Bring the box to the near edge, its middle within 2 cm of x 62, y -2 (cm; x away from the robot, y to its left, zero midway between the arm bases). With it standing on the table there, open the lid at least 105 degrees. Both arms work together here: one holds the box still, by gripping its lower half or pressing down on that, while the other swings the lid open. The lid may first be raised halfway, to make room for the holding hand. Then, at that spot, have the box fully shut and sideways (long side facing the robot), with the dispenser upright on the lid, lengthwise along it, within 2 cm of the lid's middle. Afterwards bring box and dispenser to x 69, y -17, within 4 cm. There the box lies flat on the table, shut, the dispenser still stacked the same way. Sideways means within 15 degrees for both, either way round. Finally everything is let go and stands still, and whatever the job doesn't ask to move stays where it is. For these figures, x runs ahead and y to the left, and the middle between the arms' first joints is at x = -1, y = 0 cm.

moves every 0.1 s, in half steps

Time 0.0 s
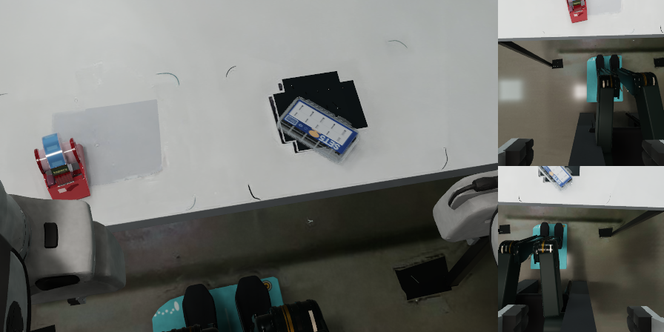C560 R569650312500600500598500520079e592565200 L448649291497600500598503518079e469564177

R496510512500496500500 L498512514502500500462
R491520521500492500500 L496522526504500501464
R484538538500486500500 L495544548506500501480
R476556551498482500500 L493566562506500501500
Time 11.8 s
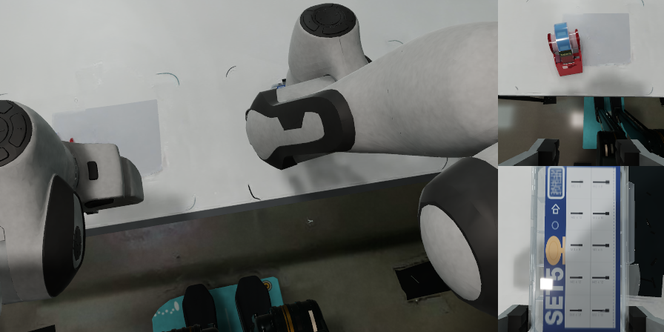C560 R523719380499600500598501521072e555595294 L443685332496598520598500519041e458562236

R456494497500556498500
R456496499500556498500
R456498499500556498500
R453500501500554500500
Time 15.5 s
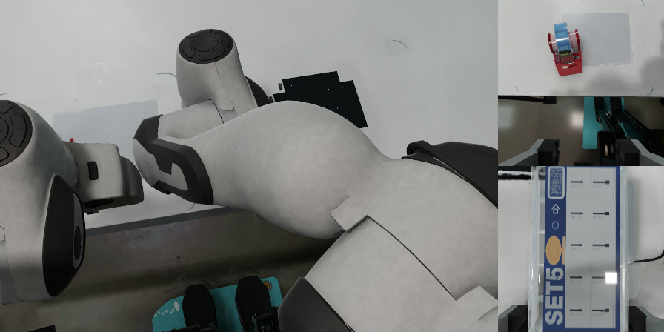C560 R487727374501600498520498402072e531611286 L443685332496598520598500519041e458562236

R492498511504502503507
R495498509504502503506
R497500508e502502502 Le500500500
R497500506
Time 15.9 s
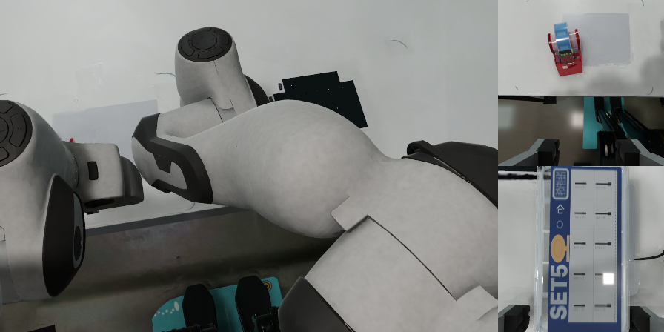C560 R486726374501600499520499402077e531611286 L443685332496598520598500519041e458562236

R497500506
R497500506
R497500506
R497500504
R500502502
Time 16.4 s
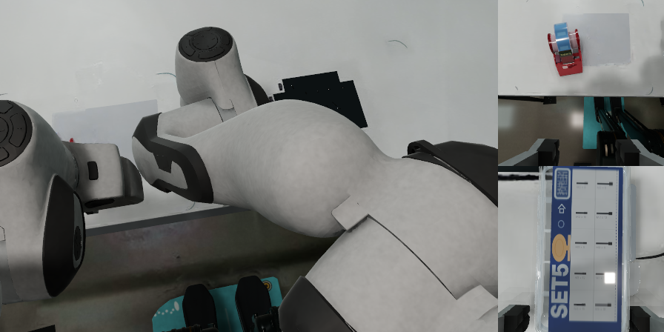C560 R486726375500600500519500402077e531611287 L443685332496598520598500519041e458562236

hold
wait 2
Re505500505 Le500500500
Re511498510 Le500500500
R496498499
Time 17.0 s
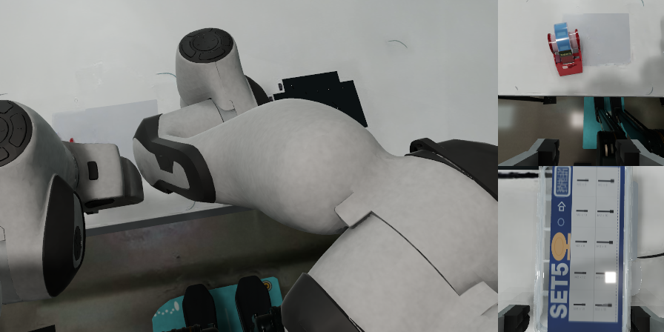C560 R486726375500600500519500402077e531611287 L443685332496598520598500519041e458562236

R496496499e511496508 Le500500500
R492490499
R494488497e510492503 Le500500500
R496490497e513490506 Le500500500
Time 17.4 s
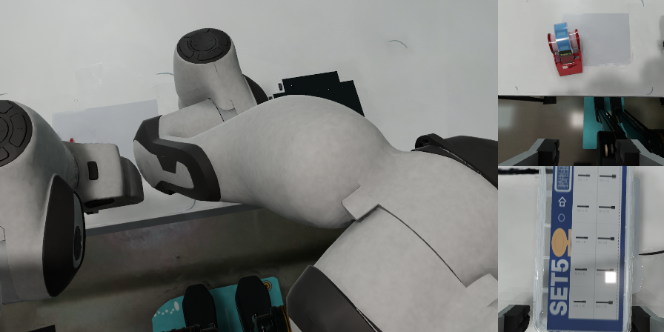C560 R485726375500600500519500402077e533611288 L443685332496598520598500519041e458562236

R493472495
R495472495e516480502 Le500500500
R497474495e517480505 Le500500500
R495464493
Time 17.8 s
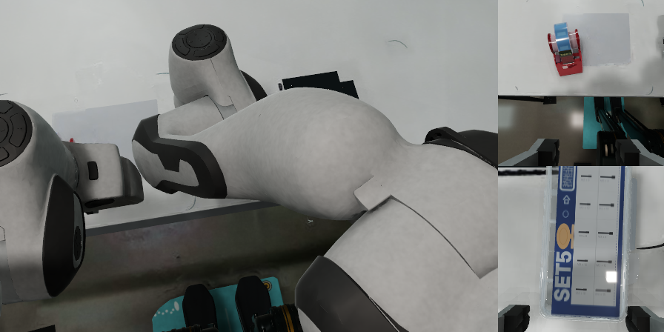C560 R483724376499600501519501402077e534609289 L443685332496598520598500519041e458562236

R509448491498494498500
R524432491498488498500
R554434492499474496500
R583442488497462495500e533426481
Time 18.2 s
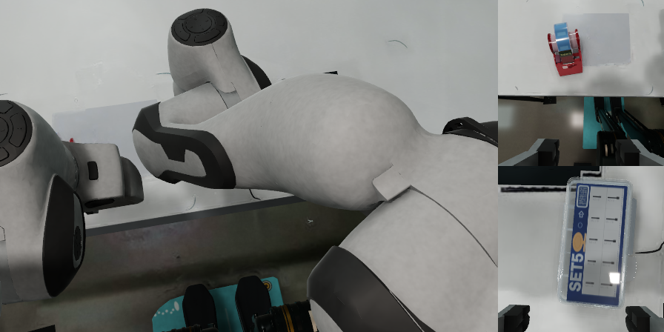C560 R485717378499600503524503403077e537605289 L443685332496598520598500519041e458562236

R605458486497452493500e541428486 L511506506
R617470487497446493500 L523512510
R593480484497458493500 L523512512
R587484485499458496500 L541526520
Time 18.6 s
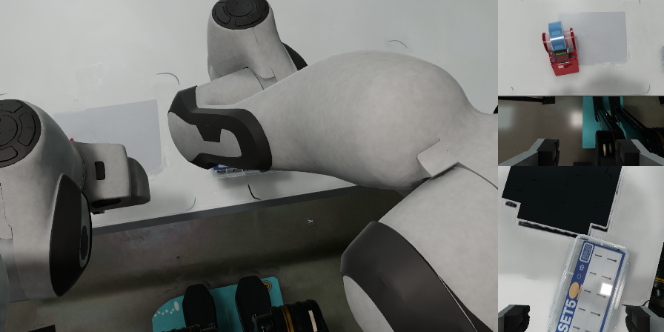C560 R497713379501600502542502409077e542599289 L445686333496598519598500518041e458562237

R581486484501456496500 L556536531
R571486484500460498500 L558538533
R573486483500460498500 L567544538
R575484485500460498500 L570548543
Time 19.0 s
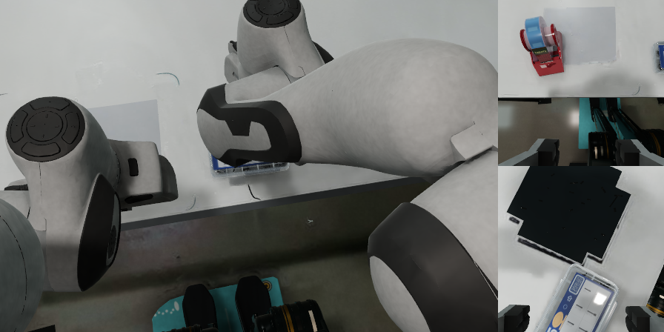C560 R509712381502600504559502420077e547595290 L454691336496598518598501518041e460565243

R575482485500458498500 L572550545
R579482486498458498500 L576550548
R579482486498456498500 L576552548
R579482486500456498500 L574550548
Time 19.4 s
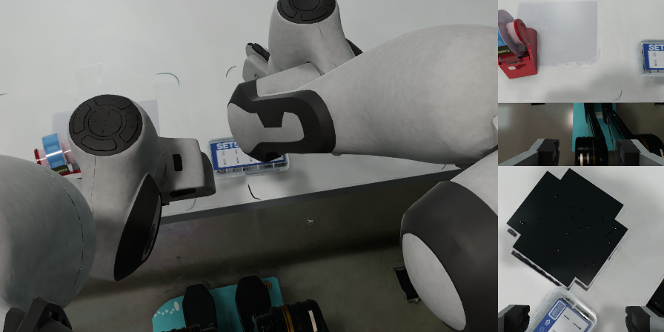C560 R518711382502600505572502431077e552592290 L464697341496598518598501518041e462568250

R579484486500456498500 L574550548
R579484486501456496500 L576550548504498501500
R577484485501458496500 L574548548
R577484485500458498500 L575548550
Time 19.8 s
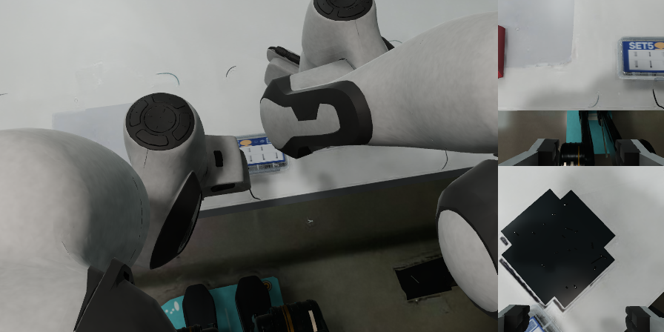C560 R530710383502600507585502448077e558589291 L477705347496598517598501517041e468575259

R577484485500458498500 L577550550
R577484485500458498500 L575548550506498499500
R575484485500458498500 L571550549506498499500
R569486484500460498500 L562548546506498499500
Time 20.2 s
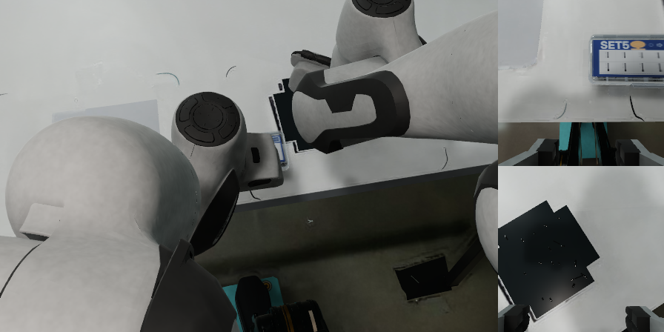C560 R541708385501600508593502464077e564587291 L488712352496598518599501517041e474581266

R559486483498464498500 L550542542
R547488481498470498500 L537534536504496499500
R538490479498476498500 L525528532504496499500
R527492480500480498500 L518524527504496499500
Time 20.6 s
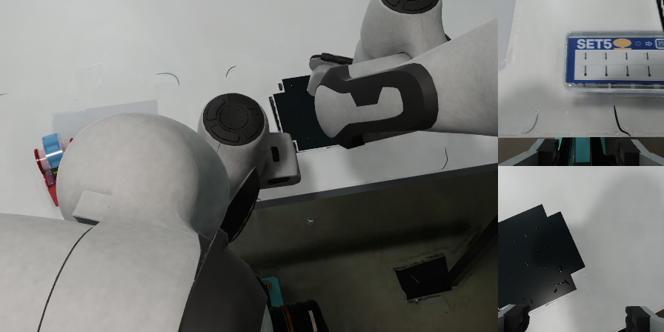C560 R547707385501600509597501476077e568585292 L494718356496598518599501516041e477587270

R523494479500484498500 L513520524504496499500
R519494479498486498500 L511518520504496499500
R519494479498486498500 L511516518504496499500
R517494480498488498500 L512510516504496499500
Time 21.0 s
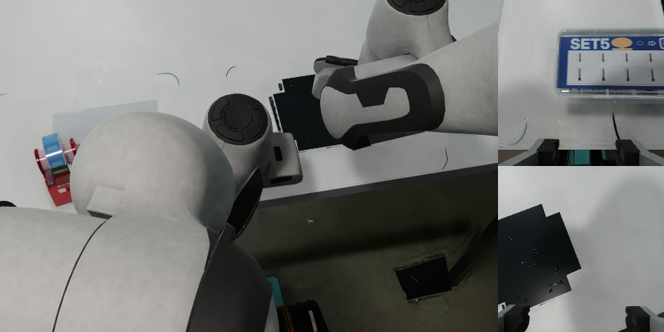C560 R549707385501600509598501480077e569585292 L495721358495598518599502516041e478590273

R515494480498490500500 L510510516504496499500
R513494480498492500500 L506512515504496499500
R511494479498494500500 L504510513504496499500
R511494479498494500500 L504506511505496497500
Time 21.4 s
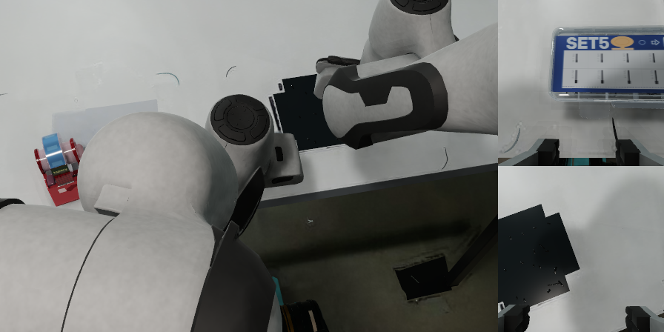C560 R550707385501600509598501481077e569585291 L495723359495598518599502516041e479591274

R509494479498494500500 L505502509505496497500
R509494481 L505498509505496497500
R506494487 L505496509505496497500
R503496492 L505496509505496497500
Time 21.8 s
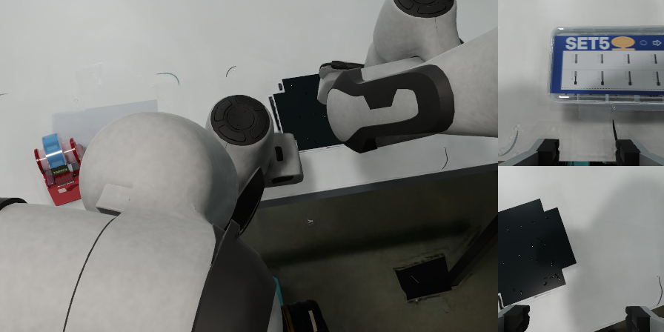C560 R551706383501600508599500484077e570583290 L495723360495598518599502517041e479592274

L505498507505496497500
L504500503
R497504504
R499504504
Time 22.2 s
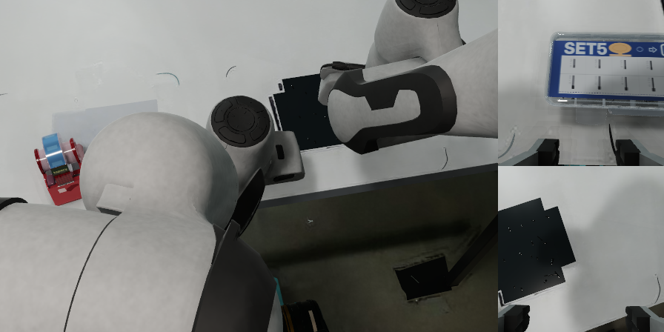C560 R551706382501600508599500484077e570582290 L496723360496598520598500518041e479592274

R499504504
R499504504
R499504504
R499504504
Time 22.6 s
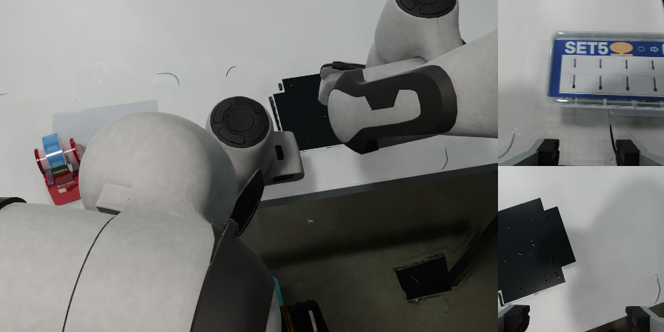C560 R551706382501600508599500484077e570582290 L496723360496598520598500518041e478592274

R499504504
R499504504
R497504504
R497504504 L500500502
R497504504 L500502502500502502500
R497504504 L501508508500504502500
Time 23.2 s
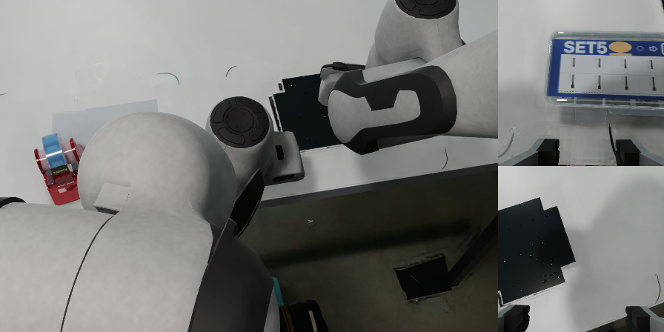C560 R551706382501600508599500484077e570583290 L496723360496598520598500518041e478592274

R497502504 L502512512500506502500
R497500506 L502512512
R497500504 L502516514
R497498504 L500516516500506500500
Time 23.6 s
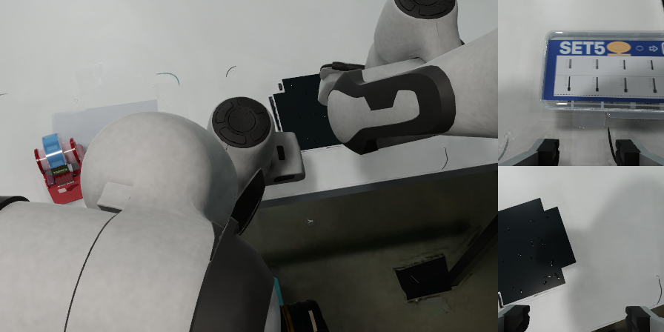C560 R551706383501600509599500484077e570583290 L496724361496598520599500517041e478594275

L500514516
L499512518
L497512518
L498510516
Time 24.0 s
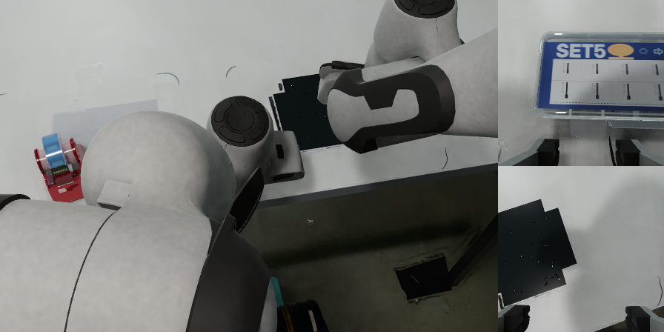C560 R551706383501600509599500484077e570583290 L496726363497598520599500517041e478595277

L498508514
L500506512
L501504508
L501502506
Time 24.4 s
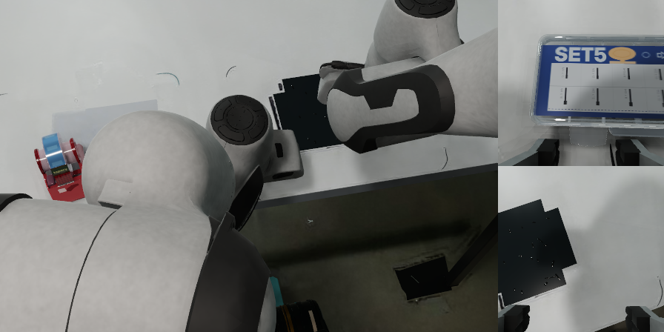C560 R551706383501600509599501484077e570583290 L496726364497598520599500517041e478596277

L499502506
L499502506
L499502504
hold
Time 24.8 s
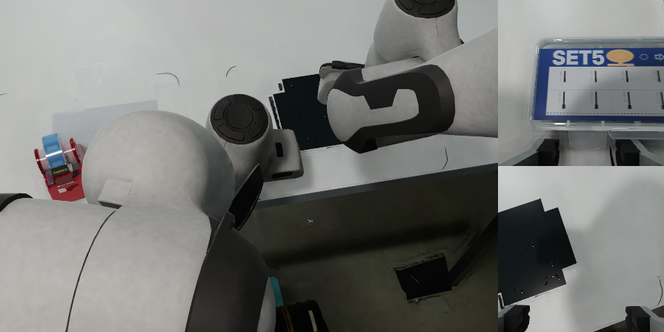C560 R551706383501600508599500484077e570583290 L496727364497598521599500515041e478596277

hold
hold
hold
hold
hold
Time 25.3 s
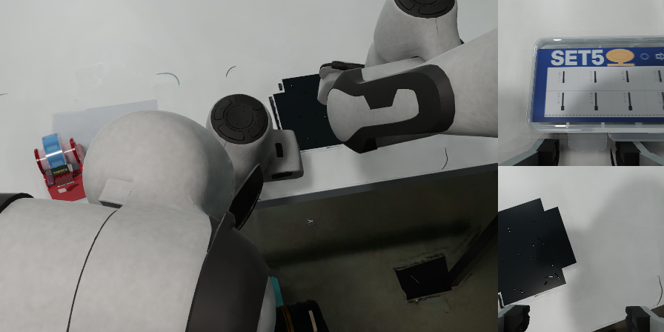C560 R551706383501600508599500484077e570583290 L496727364497598520599500514041e478597278

R498500500502494500500 L500498498498498500495
R496502501506490503500 L500498500498498500495
R491504503511478510500 L500498500500498500495
R489506506516468515500 L500498500500500500495
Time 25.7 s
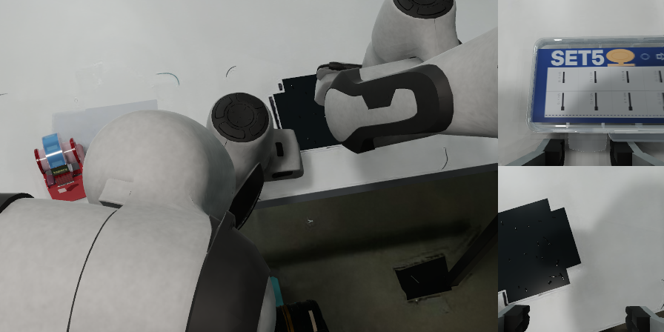C560 R549706384499599510599503490077e570583290 L496727364496598520599501514033e478597278

R489508504519460519500 L500498498500500500495
R494512501523456520500 L500498498500500500495
R494512499523454522500 L500498498500500500495
R494510499525454522500 L500500498500500500495
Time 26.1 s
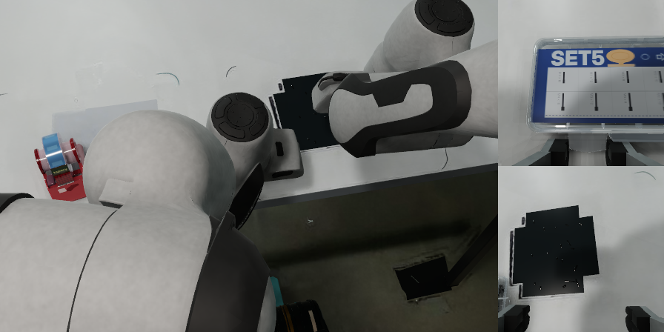C560 R546707385485597517598513512077e577584293 L496727364497598520599501515026e478597278

R492510499525454522500 L499496504498500500495
R490508500525454520500 L499494510494500499509
R488510500525454520500 L498490514488500498500
R486510500525454522500 L497486518482500497500
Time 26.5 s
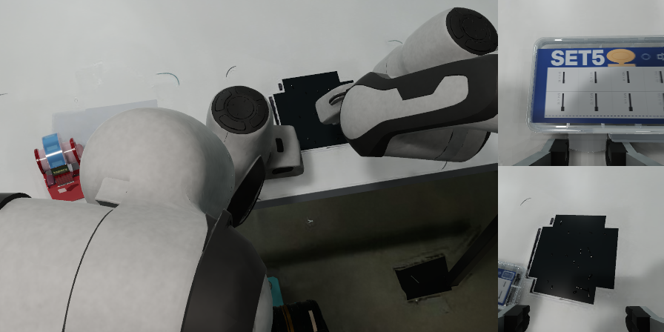C560 R543708386470593522591521536077e589587296 L496726365497599516599501515026e477597278

R486510500527454522500 L495480517476500496500
R486512502527454522500 L495476517473500494500
R486512502527454522500 L496474516471500494500
R484512502529454523500 L498474516471500494500
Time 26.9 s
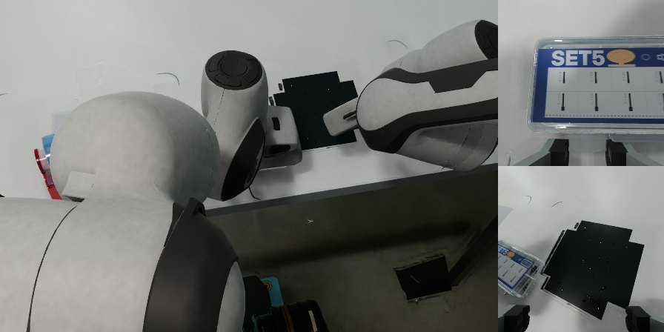C560 R541709386455586522577526558077e603594298 L496723366499600501599501515026e473597279

R479510505529452523500 L498476516470500496500
R478508509529452523500 L500478516470500496500
R478508513529452525500 L501482518470500496500
R476508513527452524500 L501484520470500496500
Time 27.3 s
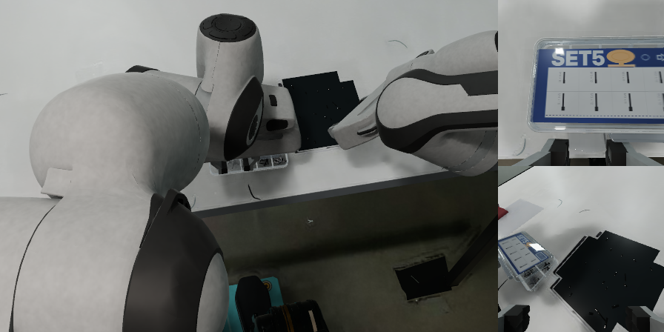C560 R539710386441579519559525577077e617605300 L496718366501599484599501514026e470598280

R478508513526452526500 L499486522468500495500
R478508511526452526500 L499488522469500493500
R478508511528452527500 L498488526469498493500
R476508511528452527500 L496490528470498496500
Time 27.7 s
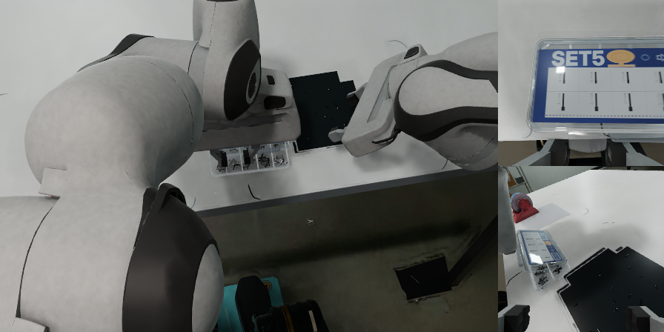C560 R536711387429569511535522591077e626617300 L496714367504594467599500514026e469604283

R476508511528454527500 L496490528470498496500
R476506511527454524500 L496490526470498496500
R476506511527454524500e520594503 L497492522472498496500
R478506511527454524500 L497496520474498496500
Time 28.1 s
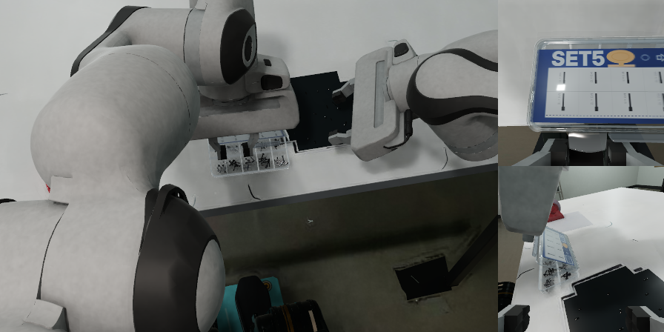C560 R533712387420560500511514598077e631630300 L496711368507588453599500514026e469613286

R476508511527456522500 L498500516482498499500
R476510509525458522500 L498502512486498500500
R469516507522468517500 L499506510494498501500
R463524506516476513500e471540520 L499504506
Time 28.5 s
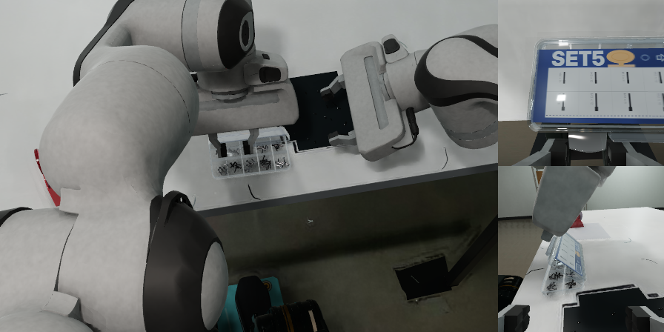C560 R530713388414551489491505599077e630639301 L496710368508584446599499514026e470620289

R453530503513486506500e462524523 L497502506
R449530500508492501500 L497500506
R458524500507494497500 L495500505
R465520501507498497500 L495500505
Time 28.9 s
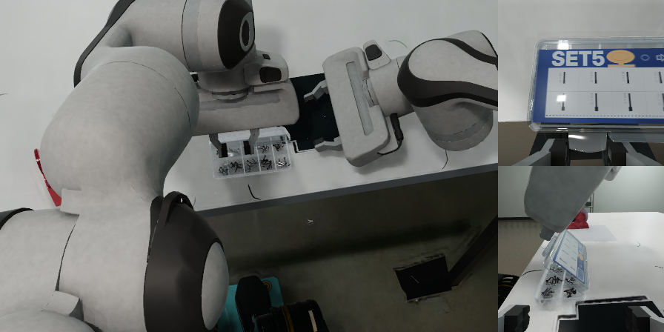C560 R524716387414549486486503599077e626642303 L496711369508584446599499514026e470621289

R473518504507500497500 L495500505
R479518505506500499500e476490515 L495502503
R479520503e474490514 L495502503
R483520504507500497500 L496504501
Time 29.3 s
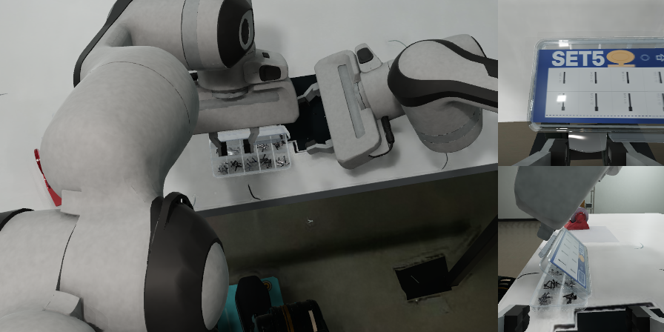C560 R521718387413548486485503599077e624642305 L496710369508584446599499514026e470622289

R483518504507500495500 L496502501
R483514504507500495500 L496502501
R487510504507500495500
R491508505507500495500e485482508
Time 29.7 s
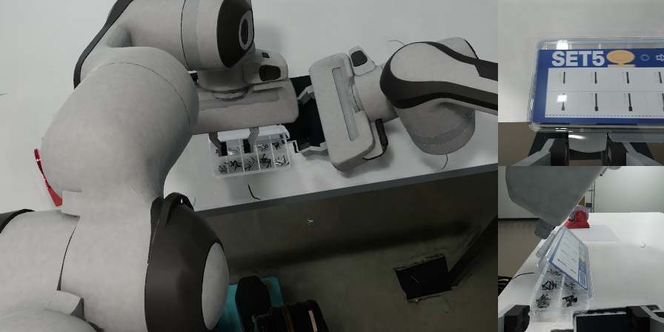C560 R519719387413548486485502599077e622642306 L496711369508584446599500515026e470622289

R495508505505500495500e487482508
R497508504505500495500
R499506504507500493500
R500504502507500493500
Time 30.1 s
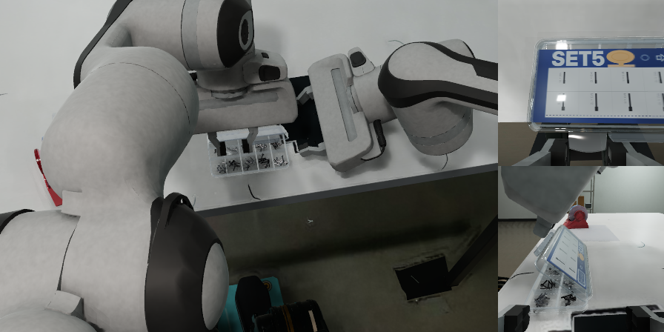C560 R519720387413547486486502599077e622642306 L495711369508584446599500515026e470622289

R500502502505500493500
R500500498503500494500
hold
R501498496
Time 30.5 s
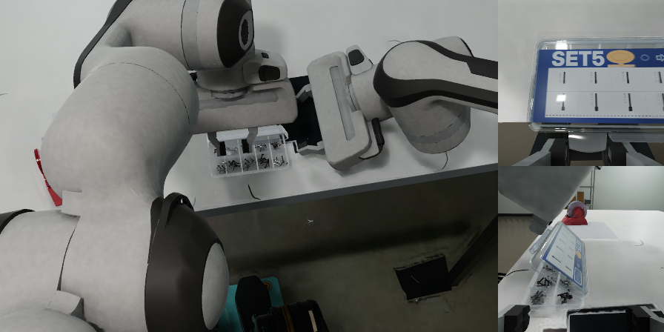C560 R518720388414550488486500599077e620640307 L495711369507584446599501515026e470622289

R501500494
R501500492
R501502492
R501500494
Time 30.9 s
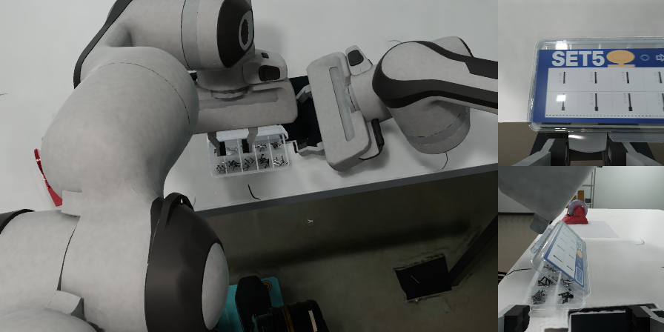C560 R518721387415551488486500599077e620640307 L495711369507584446599501515026e470622289

R501498496
R502496498
R504496501
R502496500
R502496500
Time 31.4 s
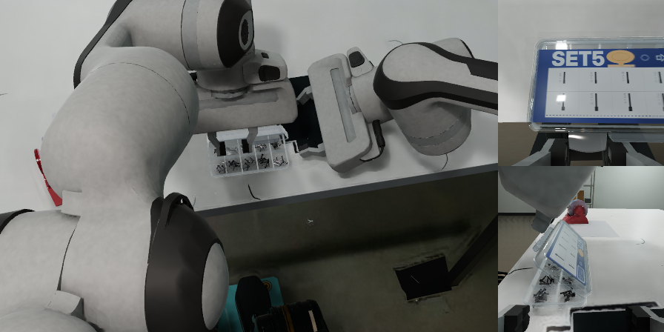C560 R519721387415551488486500599077e620640307 L495711369507584446599501515026e470622289

R498496500
R496496499
R496496501
hold
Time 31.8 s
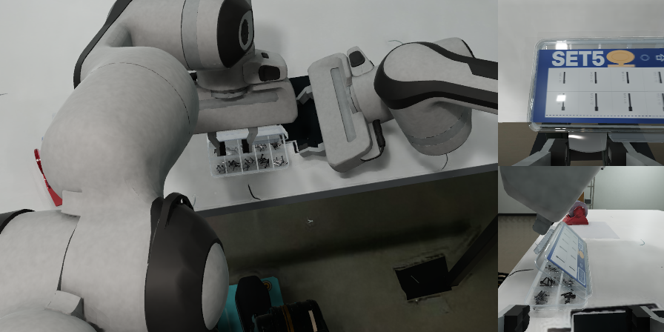C560 R519720387414550488486500599077e621640306 L495711369507584446599501515026e470622289

hold
hold
R496504501 L500500498500500500514
R490504500 L500500498500500500511
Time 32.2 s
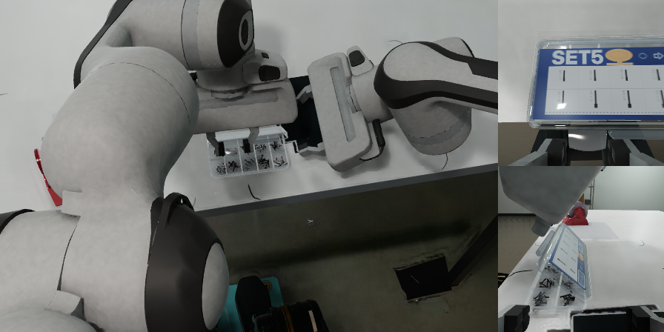C560 R519720387414550488486500599077e621640306 L495711369507584446599501515034e470622289

R478504501 L500500498500500500507
R467506501
R455508501500498500500 L501500494
R445510504e455500519 L501500490
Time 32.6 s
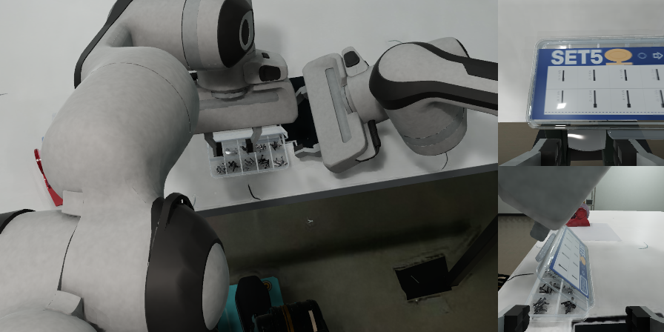C560 R516720386414550487485500599077e619640307 L495711369507584446599501514038e470622289

R446514506e450500521 L504500474
R452516511 L504500460502500500500
R470522514 L506504450512500502539
R483522518 L503504442522500503539
